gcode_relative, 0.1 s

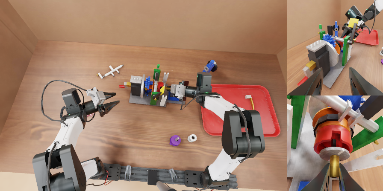R 423 -63 95, 31 84 -45, 86 -4 51, 14. L 310 195 182, 50 -86 -13, -87 -50 2, 41. Camera 36 57 868, 40 1 -92, 7 -100 2

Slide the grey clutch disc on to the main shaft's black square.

T1 G91 G1 X0.0 Y0.0 Z0.0 A0.0 B0.0 C0.0 S0.0
T2 G91 G1 X0.0 Y0.0 Z0.0 A0.0 B0.0 C0.0 S41.1
